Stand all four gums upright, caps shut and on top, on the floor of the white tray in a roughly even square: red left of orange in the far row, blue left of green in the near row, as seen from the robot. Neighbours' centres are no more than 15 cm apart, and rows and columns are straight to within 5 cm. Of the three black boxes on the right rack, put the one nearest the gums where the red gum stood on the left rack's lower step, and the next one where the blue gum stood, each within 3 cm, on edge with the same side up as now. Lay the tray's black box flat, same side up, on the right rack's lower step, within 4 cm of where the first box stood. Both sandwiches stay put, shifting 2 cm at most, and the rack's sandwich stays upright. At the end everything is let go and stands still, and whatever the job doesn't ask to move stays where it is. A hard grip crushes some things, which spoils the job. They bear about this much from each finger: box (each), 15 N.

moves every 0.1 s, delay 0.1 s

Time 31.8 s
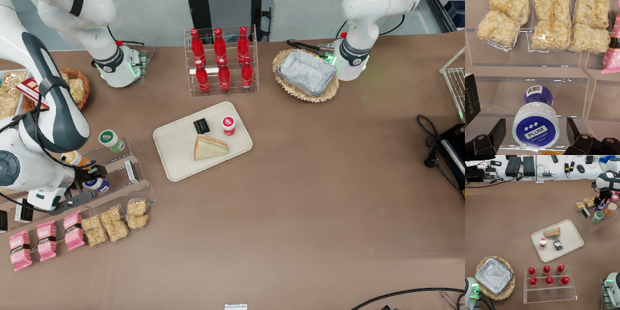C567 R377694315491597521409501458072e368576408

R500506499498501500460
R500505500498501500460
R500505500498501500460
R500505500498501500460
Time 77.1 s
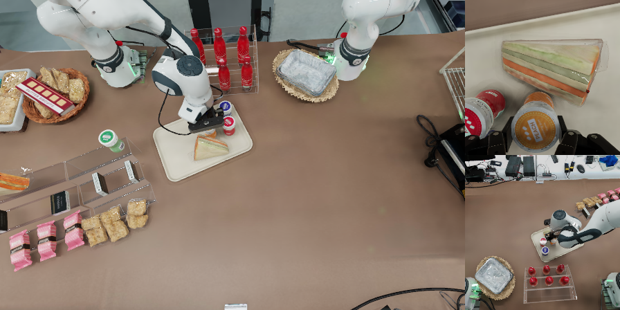C567 R471718375501600501403501476055e391575418

R498496498
R499497500
R499497501
R500498502
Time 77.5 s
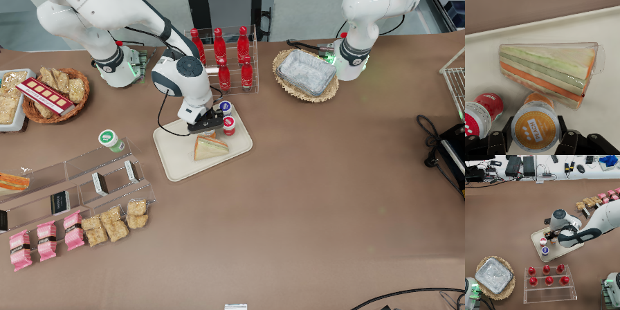C567 R471717374501600500403501477055e391575418

R500498502
R500498502
R500498502
R500498502
R500498501
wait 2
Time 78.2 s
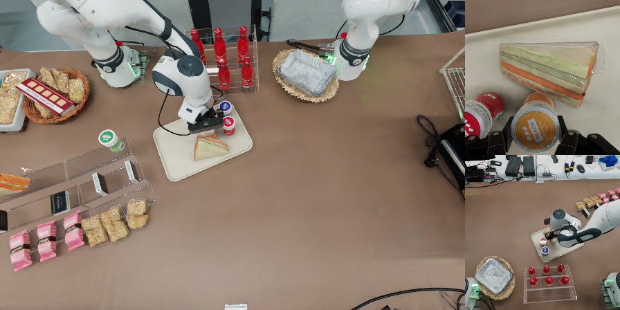C567 R471717374500600500403500476055e391575418

hold
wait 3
R500503500
R502505499
R502505499500500500514
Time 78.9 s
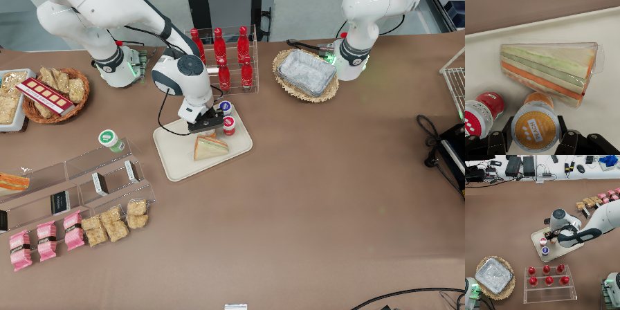C567 R471717374500600500403500476055e391575418

R502505499500500500509
R502505499500499500510
R502505499
R502505499
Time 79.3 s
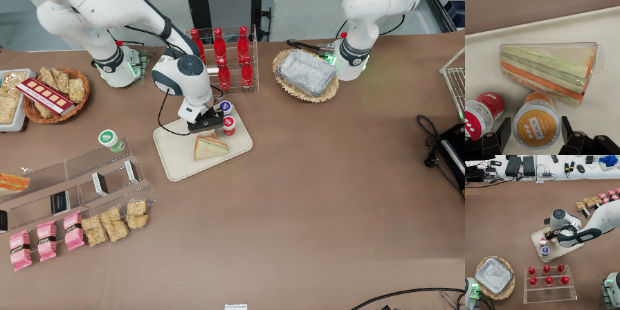C567 R471717374500600500403500477065e391575418

R502505499
R502505499
R502505499
R503503498
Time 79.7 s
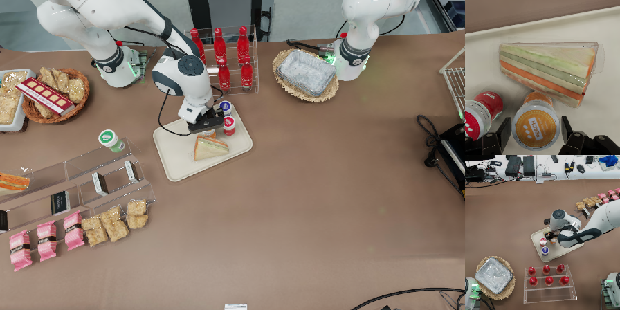C567 R471717374500600500403500476065e391575418

R503502498
R502500498
R501493498
R500486499
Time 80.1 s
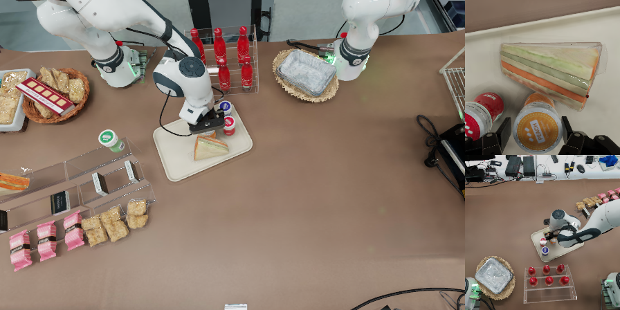C567 R471718374500600500403500476065e391576417

R496466498
R492447499
R475428496
R459416493
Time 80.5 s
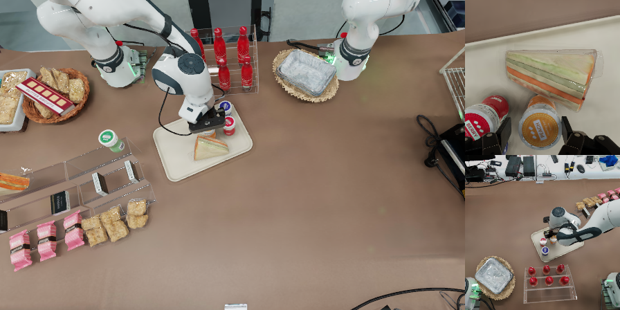C567 R472711372501600500403501477065e389573420

R438418488500497501515
R423426486500495501515
R412441486500494501512
R407452486500493501500
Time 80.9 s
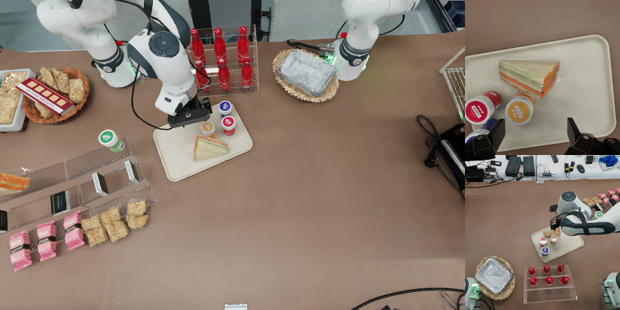C567 R459688365500600500403500475079e381565436

R405461485501492500500
R405467485501491500500
R407471485501491499500
R409473485501491499500
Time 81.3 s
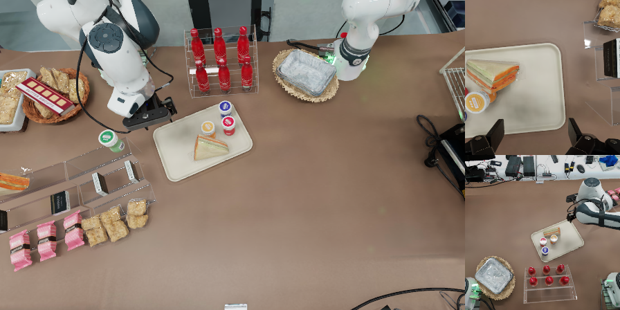C567 R432675356498600499405498468080e373562449

R414475487502492498500
R419476487502492498500
R432480490501494498500
R443484493501495498500
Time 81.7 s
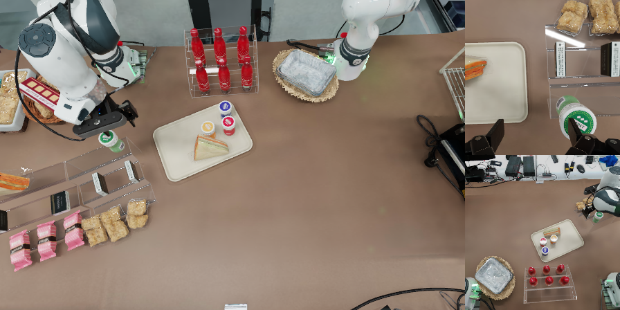C567 R406668348499600499408499462080e369561455

R462493499501496499500
R476501502501497500500
R488504505501497500500
R494504507
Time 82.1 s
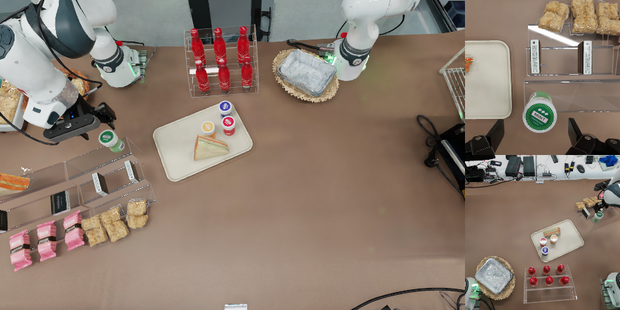C567 R394665344500600499408500461080e367561457

R495504507
R495503507
R495503507
R496502506
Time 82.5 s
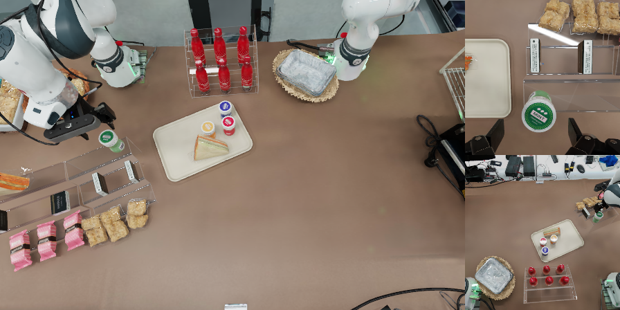C567 R394666345500600499409500460080e367561457

R497501505
R499499504
R501498503
R502497502
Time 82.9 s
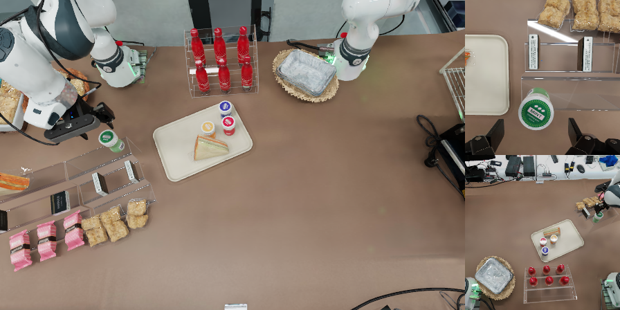C567 R392667346500600500409500458080e368561457

R502498501
R502499501
hold
hold
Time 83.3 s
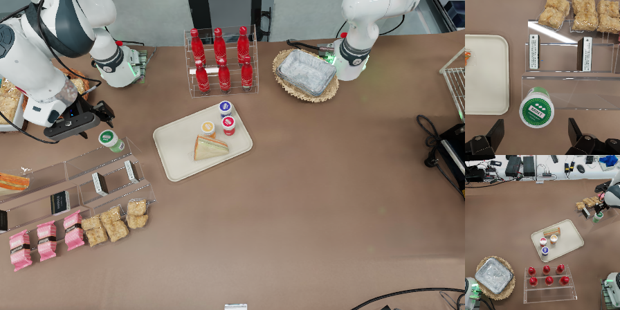C567 R392666346499600499409499458080e368561458

hold
hold
hold
hold
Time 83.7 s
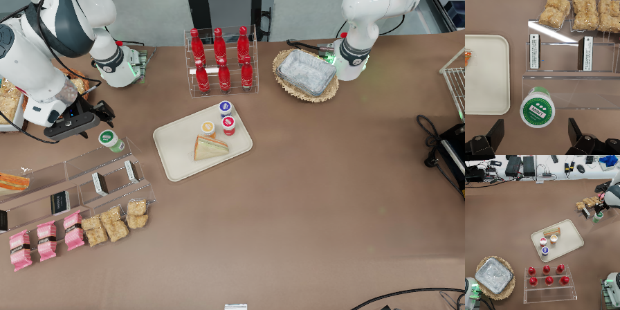C567 R393666346500600500409500458080e368561458

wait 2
R500508499
R500515500
R500527499
R501536497
R502536495
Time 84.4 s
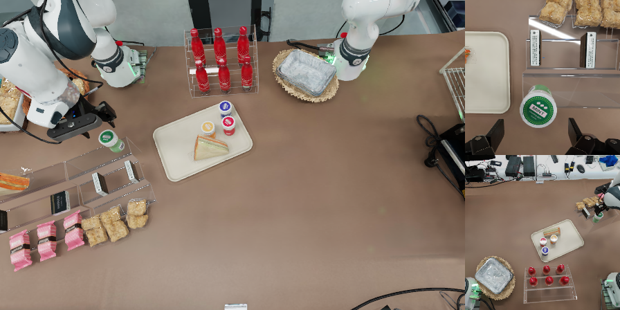C567 R392669348500600501409500459080e368561457

R502532494
R502523494
R502516493
R502510493
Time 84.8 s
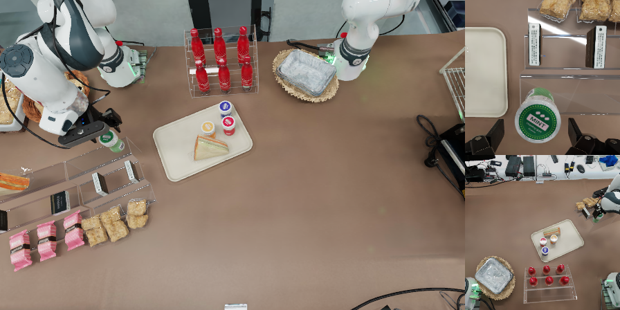C567 R392678348500600502409501458080e368561454

R501508493
R501506494
R501505494
R501504494498500500460
